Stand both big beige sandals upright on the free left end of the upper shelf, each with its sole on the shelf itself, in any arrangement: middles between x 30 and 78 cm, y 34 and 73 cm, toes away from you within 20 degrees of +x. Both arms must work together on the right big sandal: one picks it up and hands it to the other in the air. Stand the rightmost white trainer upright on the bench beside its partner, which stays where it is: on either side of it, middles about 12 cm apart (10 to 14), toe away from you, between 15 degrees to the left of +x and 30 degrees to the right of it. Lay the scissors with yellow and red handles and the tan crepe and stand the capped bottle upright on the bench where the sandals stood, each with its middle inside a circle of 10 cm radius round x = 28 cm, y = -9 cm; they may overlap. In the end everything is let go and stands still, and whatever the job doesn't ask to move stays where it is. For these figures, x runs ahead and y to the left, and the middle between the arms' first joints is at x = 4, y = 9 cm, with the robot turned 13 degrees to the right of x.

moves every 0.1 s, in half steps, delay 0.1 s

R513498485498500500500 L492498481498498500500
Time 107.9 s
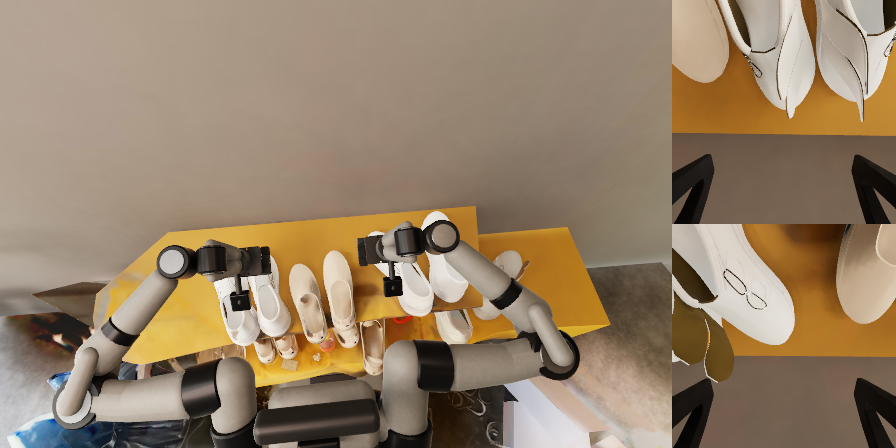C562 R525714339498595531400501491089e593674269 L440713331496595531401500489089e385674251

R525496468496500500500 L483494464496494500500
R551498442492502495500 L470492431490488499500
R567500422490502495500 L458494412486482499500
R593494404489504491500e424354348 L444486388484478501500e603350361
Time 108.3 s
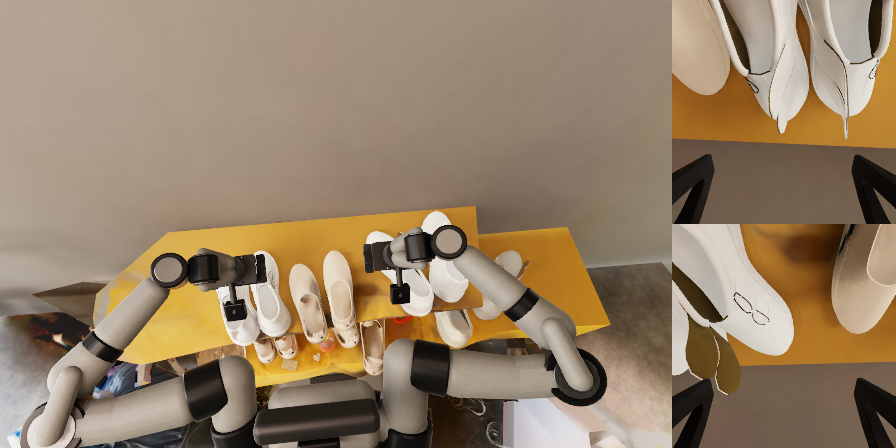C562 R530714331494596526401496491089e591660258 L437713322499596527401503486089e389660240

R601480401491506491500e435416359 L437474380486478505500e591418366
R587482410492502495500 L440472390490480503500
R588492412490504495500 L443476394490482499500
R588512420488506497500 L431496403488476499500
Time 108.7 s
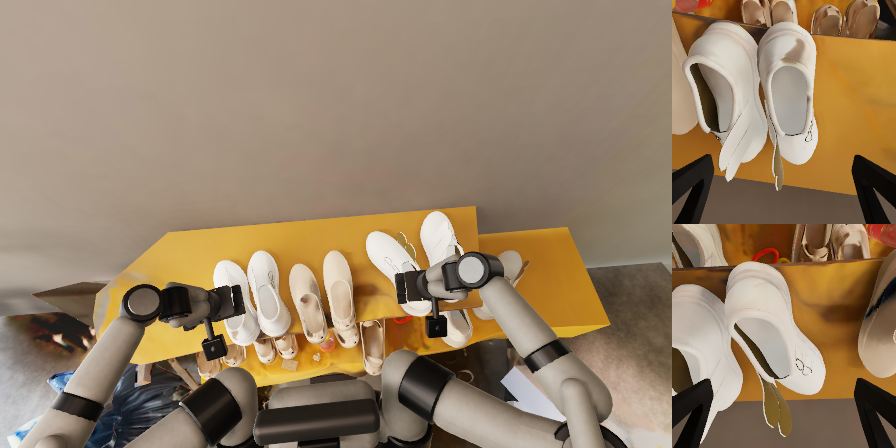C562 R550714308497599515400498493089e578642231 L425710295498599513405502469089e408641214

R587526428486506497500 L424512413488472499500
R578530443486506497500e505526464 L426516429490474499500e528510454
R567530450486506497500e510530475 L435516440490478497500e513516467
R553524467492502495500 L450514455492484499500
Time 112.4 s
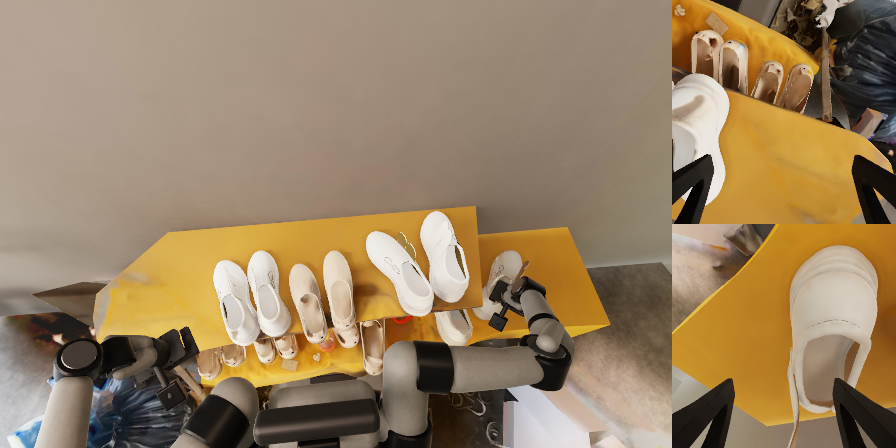C562 R635792327534594508423523559062e593683269 L405716273501600500416501445089e419641200

R495520516503508494500
R497510506
R500504500
hold
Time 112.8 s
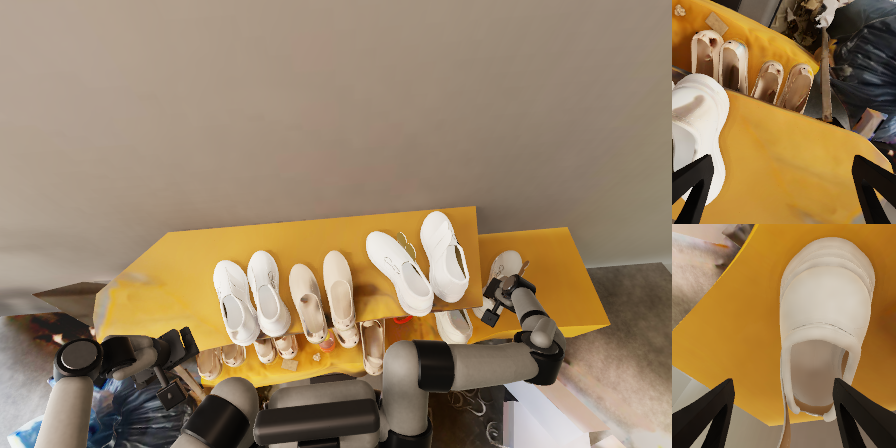C562 R634795329537593507426525562062e592687271 L405716273501600500416501445089e419641200

hold
R508522503
R513542507
R510550505
R504546502
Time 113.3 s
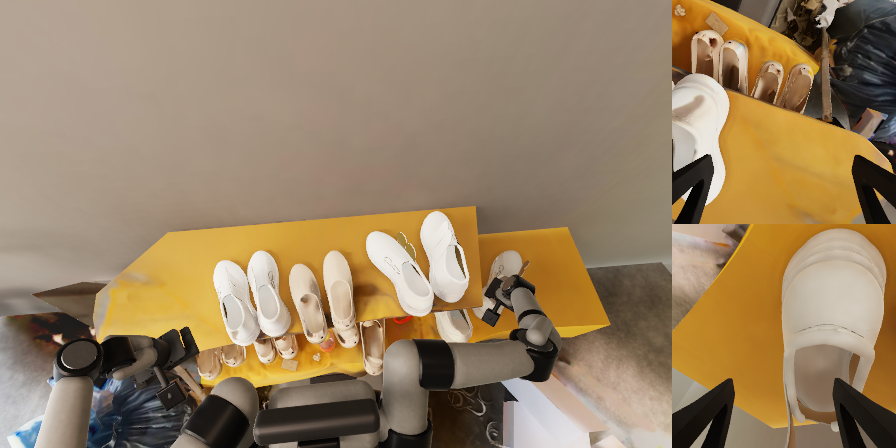C562 R637799330538592507427525563062e592691273 L405716273501600500416501445089e419641200

R510538503
R512534501
R508534499
R508532499
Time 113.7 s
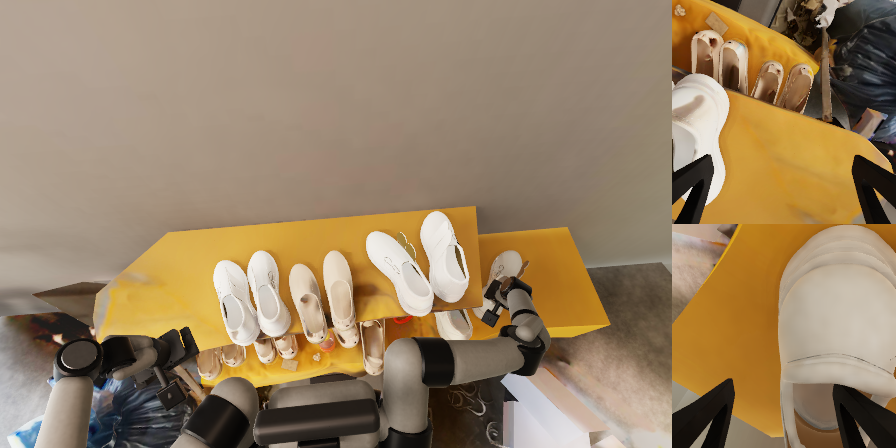C562 R640806331538592508427525564062e590698276 L405716273501600500416501445089e419641200

R504536496
R503538494
R499538494
R494538495
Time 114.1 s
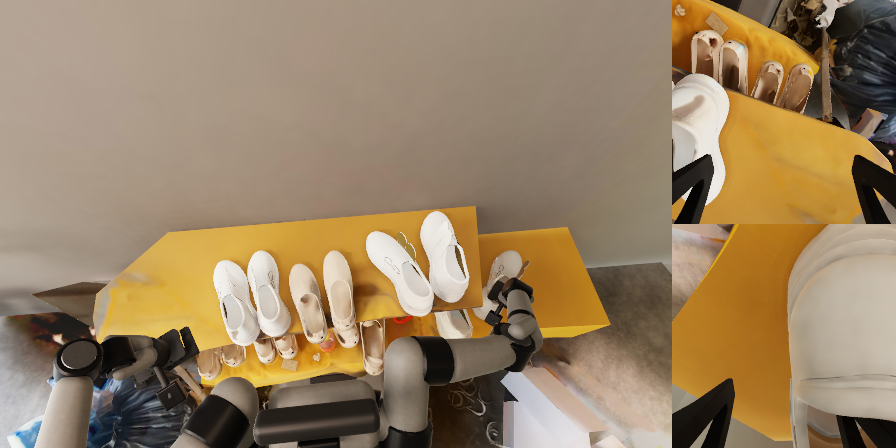C562 R644810332539592508427525564062e588704279 L405716273501600500416501445089e419641200

R490528495498496504469
R484522495498496504469
R491512493498498502460
R501504494498500500479
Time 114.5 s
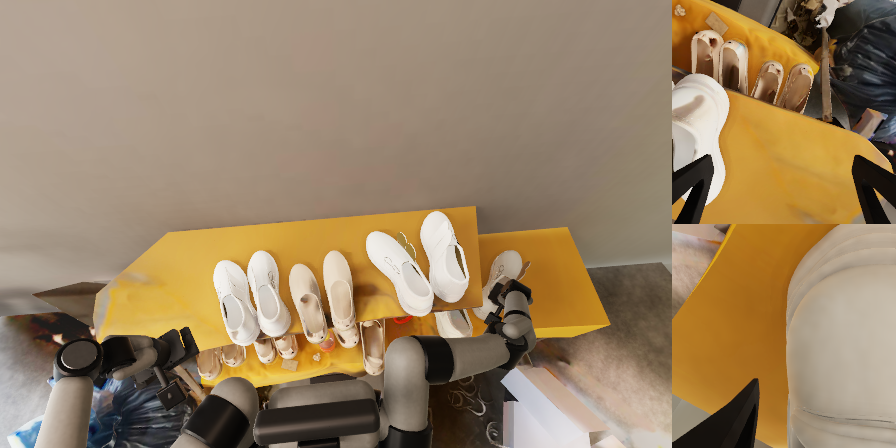C562 R644813331538592508427524564024e587708280 L405716273501600500416501445089e419641200

R503504492498500500482
R501504494498500500490
R501504492498500500491
R501504492498500500491
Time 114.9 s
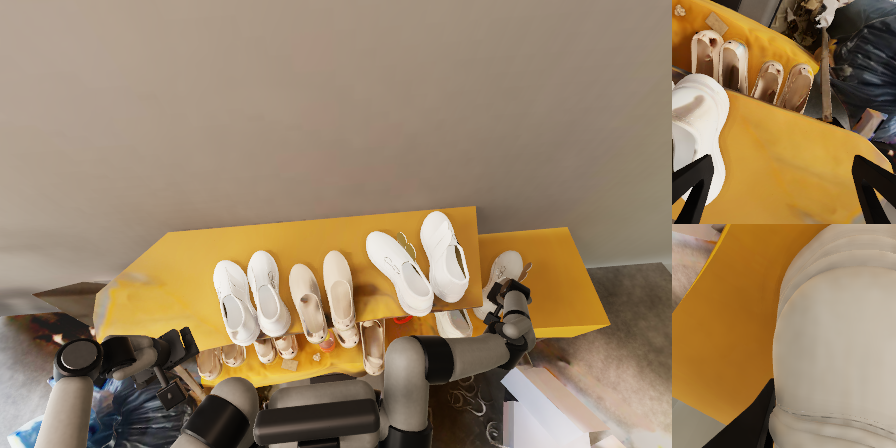C562 R643813332537592508426524563009e587708280 L405716273501600500416501445089e419641200

R501504494
R501502494
R501504494
R500502496
R500502496
R500502496
R500502496
R500502496
R498502496
R498484496498498500491
R501464494498496500491
R505464494498484496491
R508468501501472494491
R504474502505456492491
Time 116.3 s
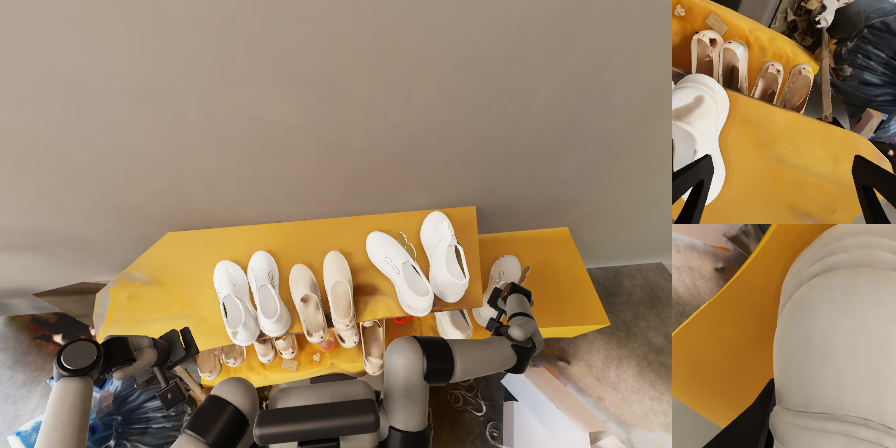C562 R642812326537593507420528553009e590703276 L405716273501600500416501445089e419641200

R502476502505448494491
R503478494505444494491
R499484488504444496491
R503478488504448496491
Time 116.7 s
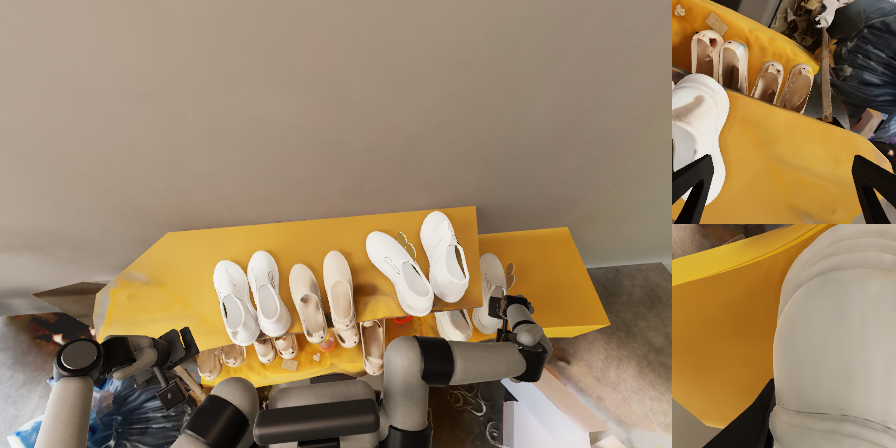C562 R640811324533592520407529522009e592699272 L405716273501600500416501445089e419641200

R499480494504452498491
R494488501504462498491
R496496502504470498491
R497506506504482500491
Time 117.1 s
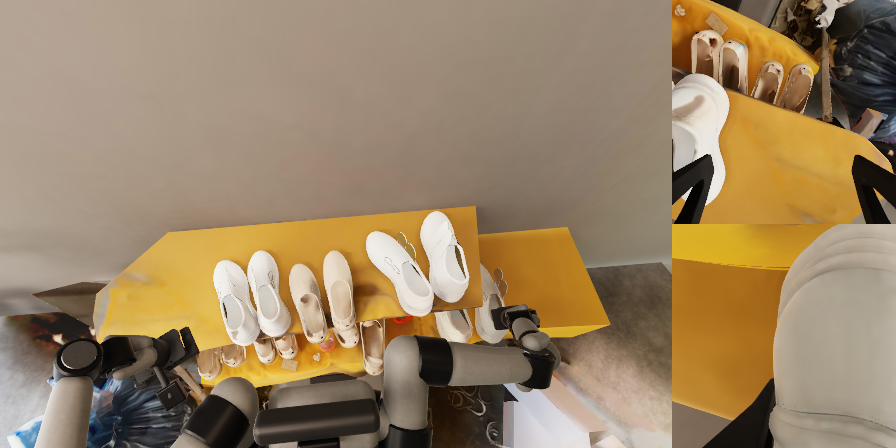C562 R639811320526592530405530492009e593697269 L405716273501600500416501445089e419641200

R501510512504494500491
R503502516
R500496518
R498492520
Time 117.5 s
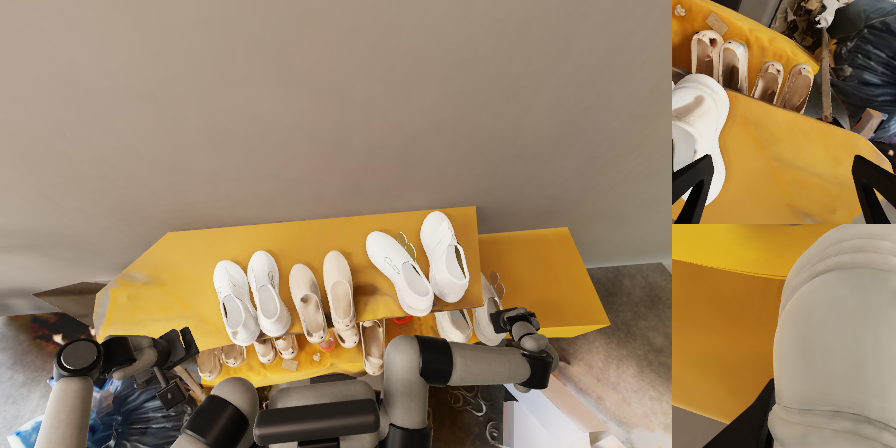C562 R638813319524592531405529487009e593698269 L405716273501600500416501445089e419641200

R498492520
R498492520
R500492518
R498492518
R498492520
R498484522506498499491
R496474524506496499491
R493474530504494498491
R490472541506492499491
R492480543506492499491
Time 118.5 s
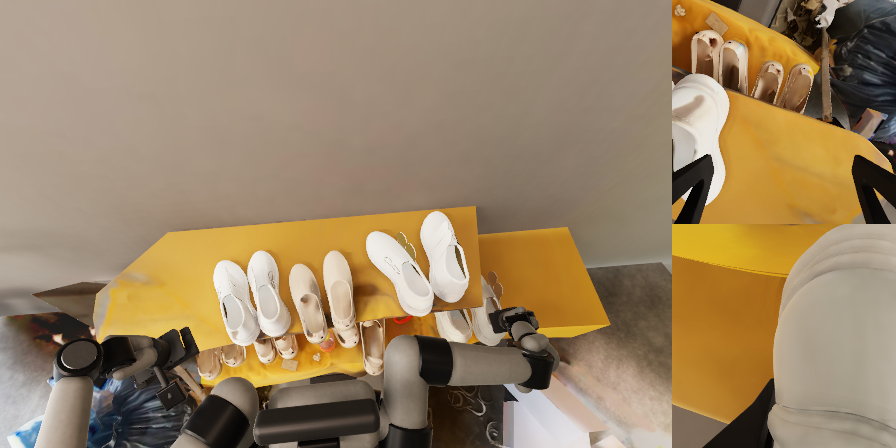C562 R637812320524592531406529485009e593698269 L405716273501600500416501445089e419641200

R488488543506492501491
R491496533506496501491
R493498528
R504492520
